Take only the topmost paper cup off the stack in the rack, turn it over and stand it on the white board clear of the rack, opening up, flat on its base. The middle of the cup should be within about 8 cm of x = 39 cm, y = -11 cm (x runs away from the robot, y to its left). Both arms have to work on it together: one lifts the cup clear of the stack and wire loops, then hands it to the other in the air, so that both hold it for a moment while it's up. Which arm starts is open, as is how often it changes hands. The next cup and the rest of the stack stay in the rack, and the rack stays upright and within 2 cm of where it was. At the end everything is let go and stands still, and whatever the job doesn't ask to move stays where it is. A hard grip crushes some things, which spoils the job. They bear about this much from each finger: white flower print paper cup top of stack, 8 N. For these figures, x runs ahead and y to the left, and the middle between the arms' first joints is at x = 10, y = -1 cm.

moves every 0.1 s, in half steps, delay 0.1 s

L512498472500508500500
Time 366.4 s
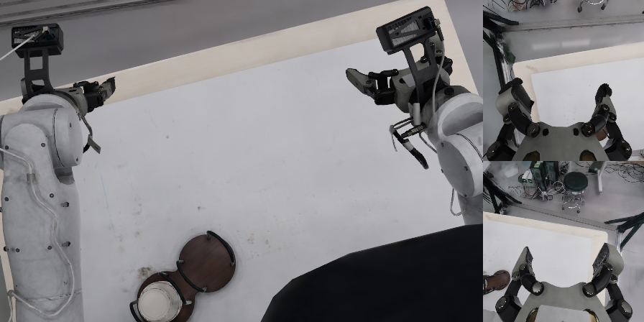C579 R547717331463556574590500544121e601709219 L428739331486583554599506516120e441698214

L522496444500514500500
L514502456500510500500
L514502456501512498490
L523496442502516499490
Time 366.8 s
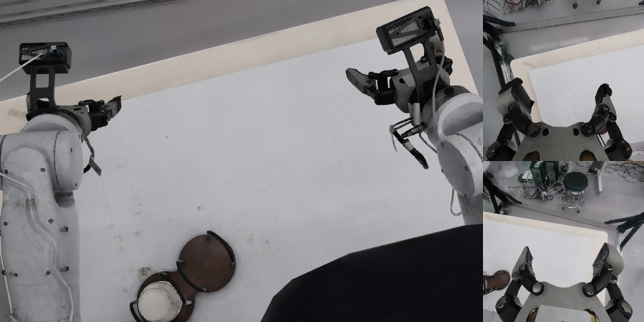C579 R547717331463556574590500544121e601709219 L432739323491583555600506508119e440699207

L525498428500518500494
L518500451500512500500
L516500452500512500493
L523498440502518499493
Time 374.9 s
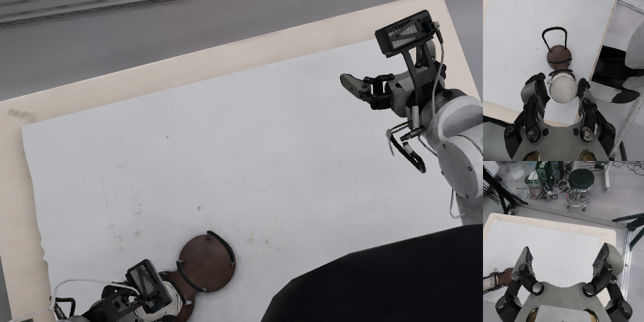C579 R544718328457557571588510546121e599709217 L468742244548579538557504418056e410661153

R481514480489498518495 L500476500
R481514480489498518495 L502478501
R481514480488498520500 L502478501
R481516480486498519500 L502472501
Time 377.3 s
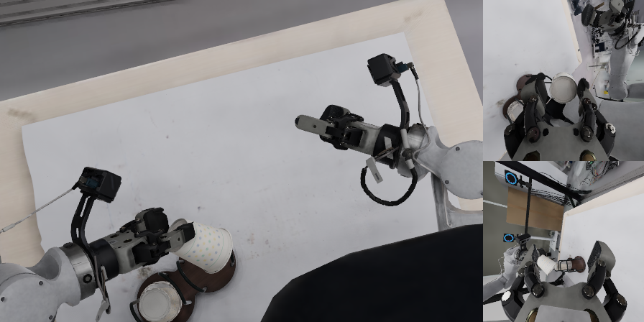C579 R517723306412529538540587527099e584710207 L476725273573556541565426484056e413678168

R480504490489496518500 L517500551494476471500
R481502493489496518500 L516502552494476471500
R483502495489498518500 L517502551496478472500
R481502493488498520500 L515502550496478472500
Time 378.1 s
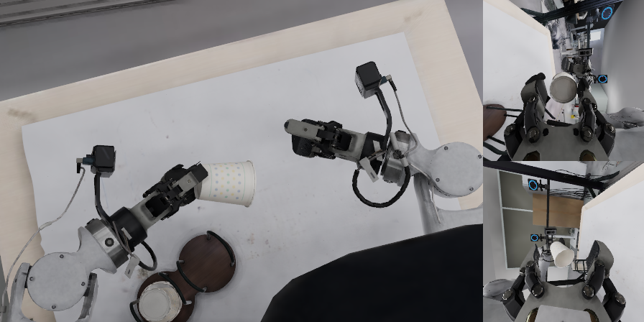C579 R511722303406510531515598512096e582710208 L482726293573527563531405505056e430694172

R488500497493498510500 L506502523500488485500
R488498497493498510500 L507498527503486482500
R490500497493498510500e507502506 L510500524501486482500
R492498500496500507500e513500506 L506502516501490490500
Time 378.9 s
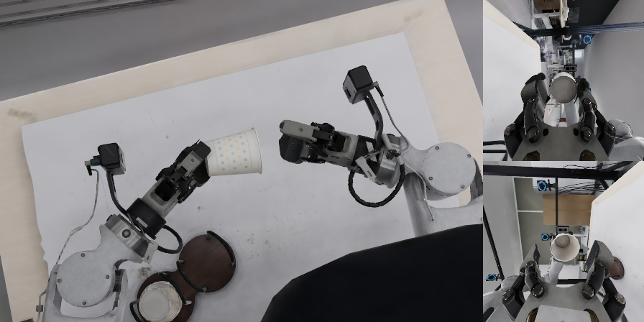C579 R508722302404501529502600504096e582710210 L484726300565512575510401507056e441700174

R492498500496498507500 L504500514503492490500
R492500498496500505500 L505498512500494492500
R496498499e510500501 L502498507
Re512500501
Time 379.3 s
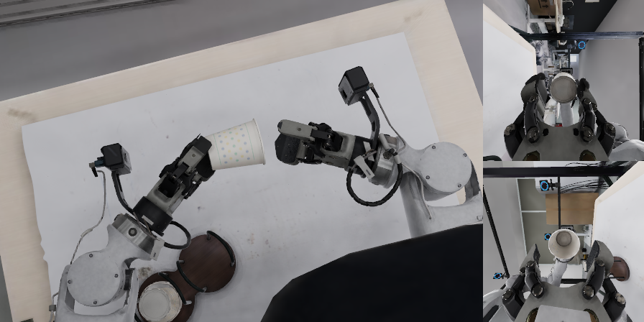C579 R507721302404498528498600502096e582710211 L485727302562507578504400506056e445701175

R501504498
hold
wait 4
R486500498500500500495
R473498499500500500495
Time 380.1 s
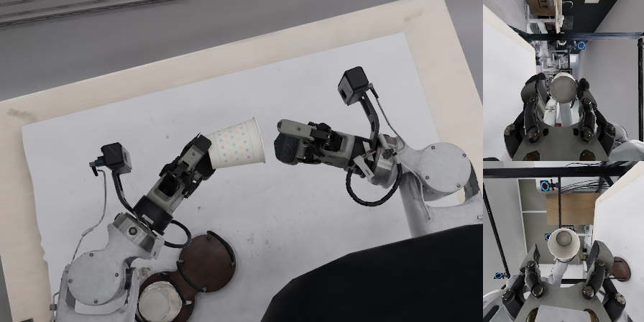C579 R506721302404498528498600502095e583710211 L485726303562506578503400506056e445701175

R468496497500500500495
R470496498501500502495
R476496497
R482498499
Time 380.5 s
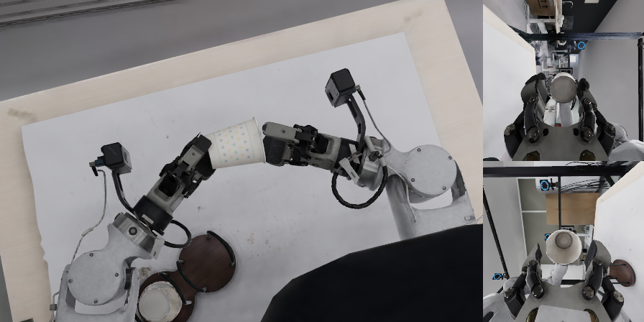C579 R501721301404498528498600502088e581710210 L485726303562506578503400506056e445701175

R484496499
R484496498
R484496498
R484496498
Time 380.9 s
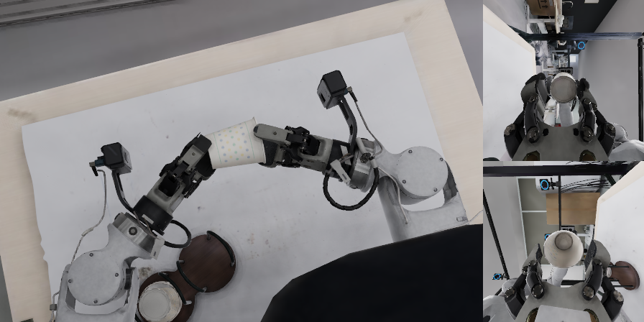C579 R498721301404497528498600502087e579710210 L485726303562506578503400506056e445701175

R488498499500500500495
R494498500500500500495
R498498501500500500495
R498498501500500500495
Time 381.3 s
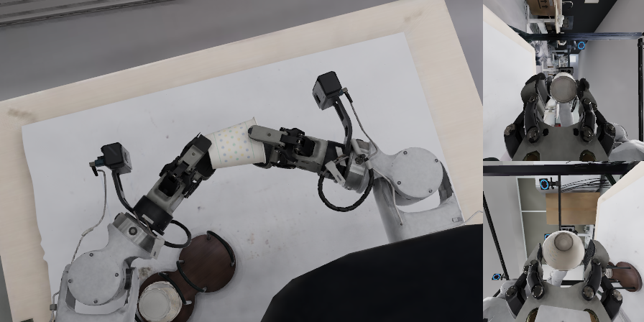C579 R496721300404498528498600502082e578710210 L485726303562506578503400506056e445701175

R498496501500500500495
hold
hold
hold
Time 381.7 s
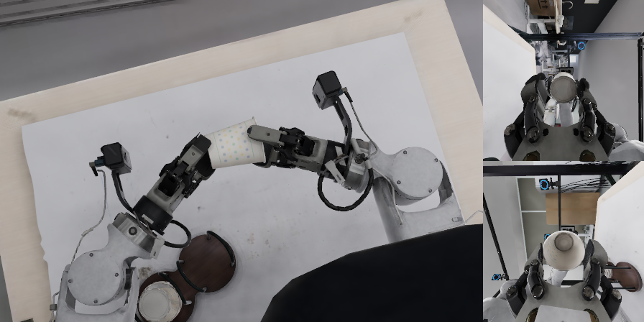C579 R496721300404498528498600502079e578710210 L485726303562506578503400506056e445701175

hold
L501500498500500500516
L501500498500500500516
L496500499500500500523
L494500498500500500514
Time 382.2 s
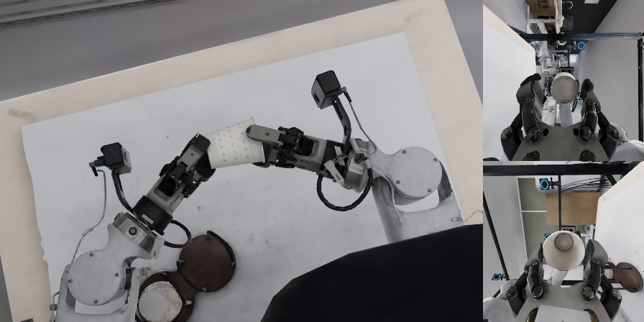C579 R496721300404498528498600502079e578710210 L485726303562506578503400506072e445701175

R508504500505498491500 L479500494500500500511
R515504498507496481500 L463500492500500500505
R522506496512494472500 L447502489
R526510491516494467500 L440504485
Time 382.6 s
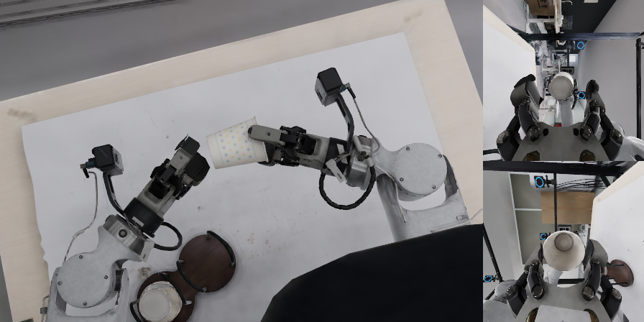C579 R497722300404505526507600506079e581710211 L481726302563506578502400505086e443701174

R530514488516494465500 L444506486
R531516486516494465500 L451506488
R532520484516492465500 L465504492
R531522480514492465500 L473502494
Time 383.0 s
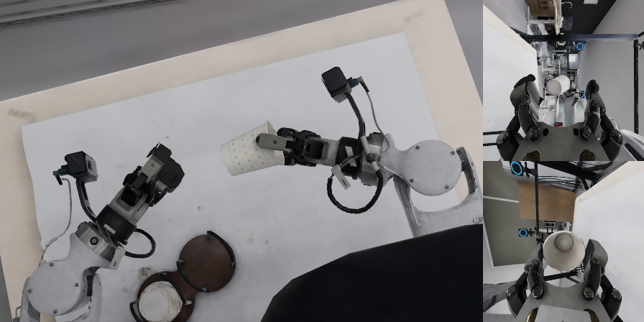C579 R503726298407526524531593518079e588710210 L471726299562506578503400506086e439699173

R531526478514492465500 L485502496
R529526477516492465500 L492502498
R531532478516492465500 L496502499
R530534475514492465500
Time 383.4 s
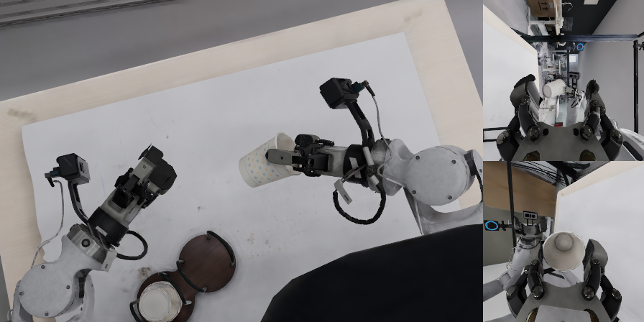C579 R509732294415546524552580530079e596709210 L469726299562506578503400506086e438698172

R530536475514494465500
R529536473514492466500
R527542472514492465500
R526544474514492465500
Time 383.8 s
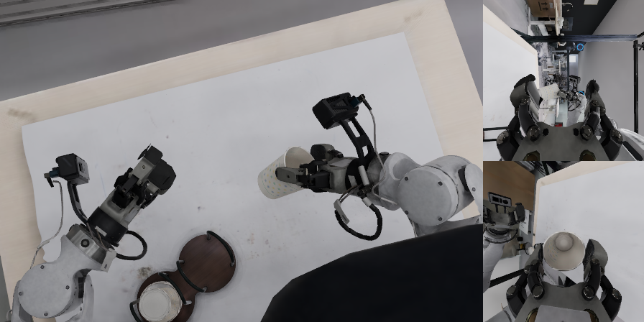C579 R515741290428564526569560541079e602707208 L468726299562506578503400506086e438698172

R522544475516492467500
R523546477516492467500
R520550474514492466500
R519552476514492465500
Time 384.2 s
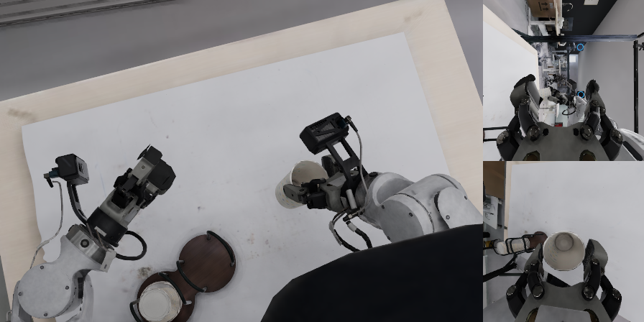C579 R521751286444577532579536550079e607706208 L468726299562506578503400506086e438698172

R517556478514492465500
R514558481512492466500
R510556486510494472500
R507550490508494479500
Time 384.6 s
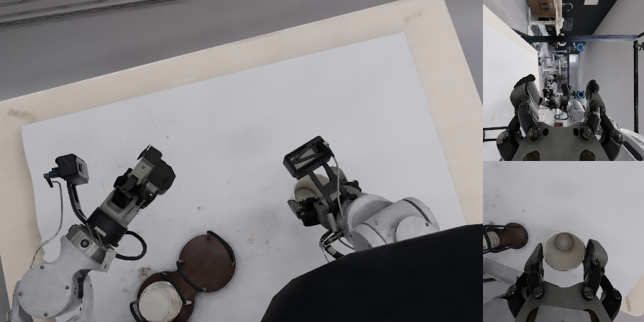C579 R525763283463585538582511556079e608706209 L468726299562506578503400506086e438698172

R504542493506496485500
R501534496502498492500
R499528498
R500524500
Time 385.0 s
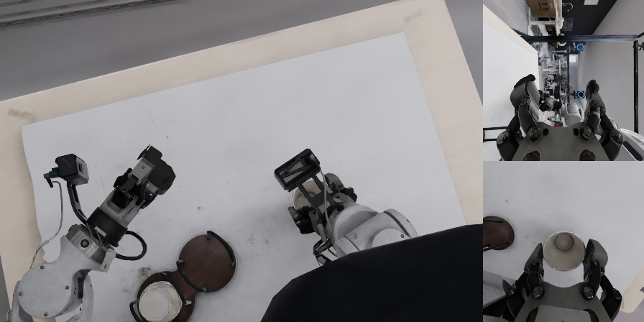C579 R526772282470586540581501558079e607706209 L468726299562506578503400506086e438698172

R501520498
R501516498
R501514498
R501516498
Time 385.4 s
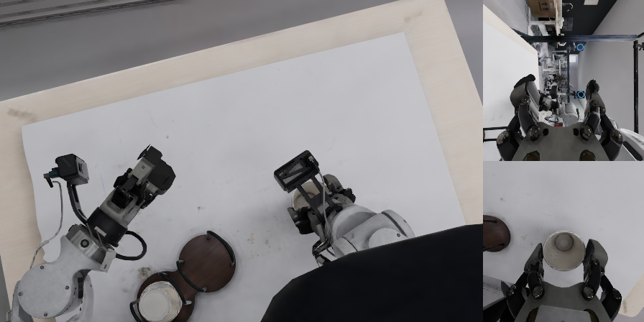C579 R526775282470586540581501558079e606706209 L468726299562506578503400506086e438698172

R501516498
R501514498
R501508498
hold
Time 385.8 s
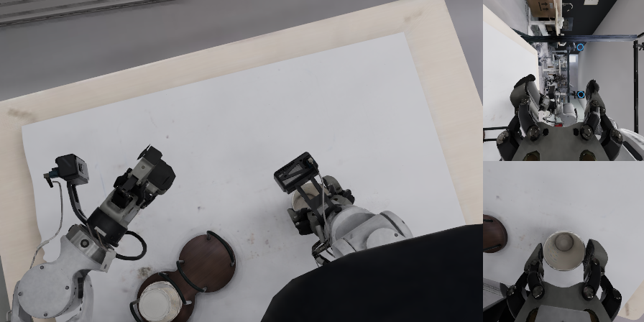C579 R526777282470586540581501558079e606706209 L468726299562506578503400506086e438698172

hold
hold
R501502498500500500515
R501500498500500500515
R504494495500500500516
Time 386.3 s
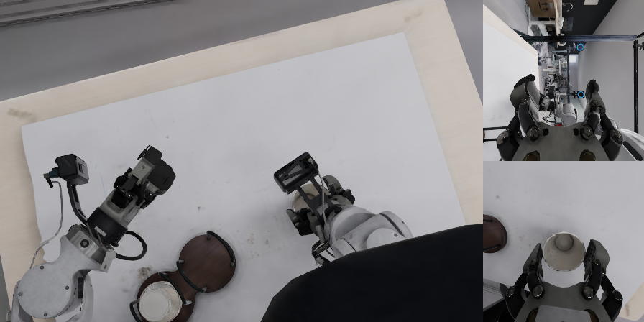C579 R526778282470586540581501558088e606706209 L468726299562506578503400506086e438698172

R504488493500500500508
R516458482
R525432470
R530414461
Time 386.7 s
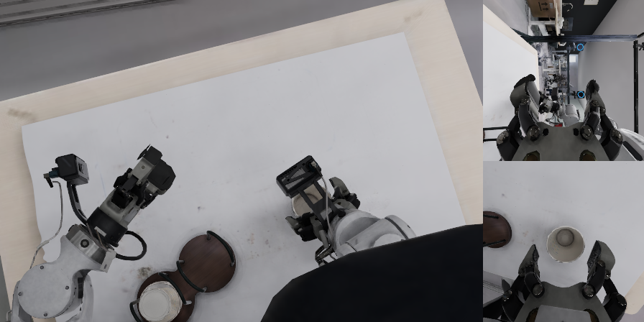C579 R528772279470587540581502558099e609705207 L468726299562506578503400506086e438698172

R533408457
R522442475
R508480494
R506500502
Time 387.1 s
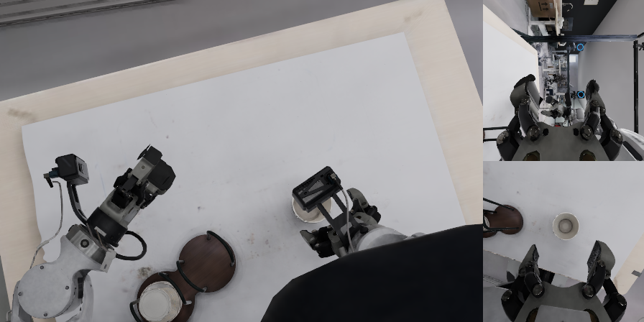C579 R532758272469586540581502559099e615701203 L468726299562506578503400506086e438698172

R506500502
R504500501
R503500503
hold
hold
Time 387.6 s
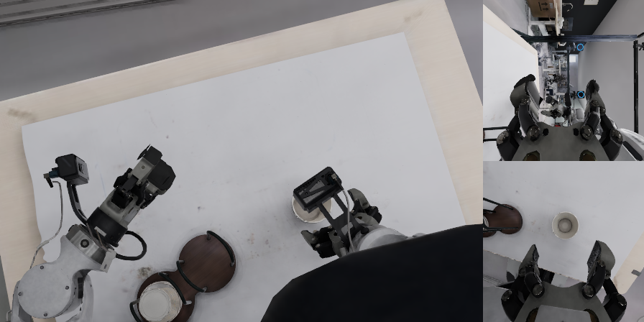C579 R532759272470586540581502558099e616701203 L468726299562506578503400506086e438698172

hold
hold
hold
hold
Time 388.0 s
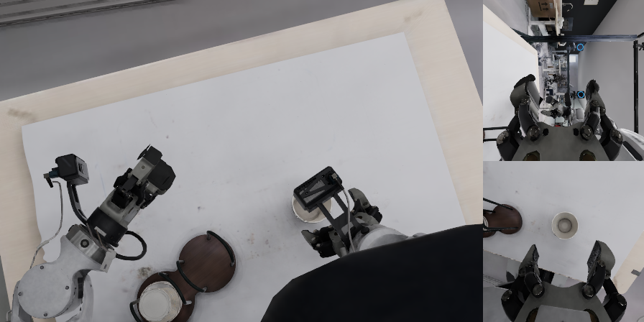C579 R532759272470586540581502558099e616701203 L468726299562506578503400506086e438698172

hold
hold
hold
hold
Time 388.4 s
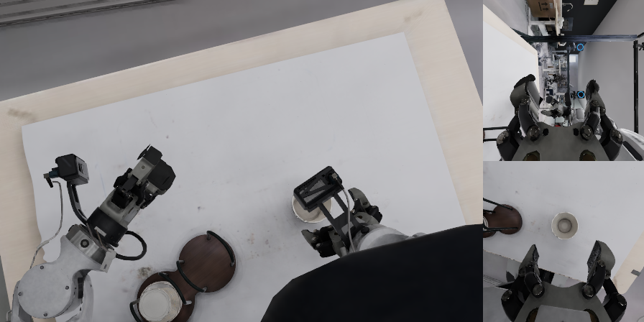C579 R532758272470586540581501558099e616701203 L468726299562506578503400506086e438698172

hold
hold
hold
hold
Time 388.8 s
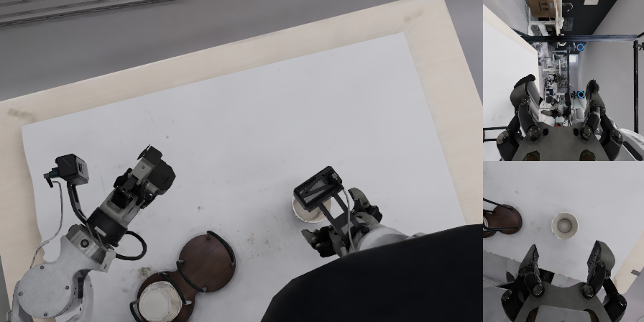C579 R532758272470586540581501558099e616701203 L468726299562506578503400506086e438698172

done
